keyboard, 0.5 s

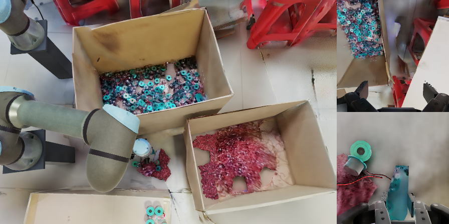R -122 1292 92, 0 100 0, -16 0 99, 35. L -280 479 695, 48 87 4, -9 0 100, 88. Camera 1304, 0 97 25, 100 0 0

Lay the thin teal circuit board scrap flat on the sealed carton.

R> a1 r4 s1 x4
